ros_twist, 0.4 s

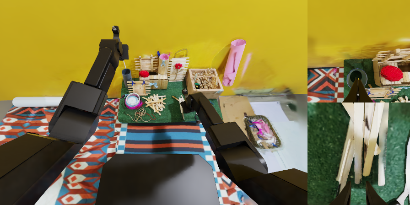R 553 -184 21, 9 4 -100, 29 -96 -1, 19. L 751 196 278, 67 1 -74, 1 -100 0, 1. Base. Camera 220 23 692, 50 0 -86, 1 -100 0

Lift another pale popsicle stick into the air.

right_twist: {linear: {x: -0.003, y: 0.000, z: -0.017}, angular: {x: 0.01, y: -0.01, z: 0.00}}
right_gripper: {position: 0.020}
left_twist: {linear: {x: 0.007, y: 0.006, z: -0.012}, angular: {x: 0.01, y: -0.02, z: 0.00}}
left_gripper: {position: 0.000}
cmd_vel: {linear: {x: 0.000, y: 0.000}, angular: {z: 0.000}}
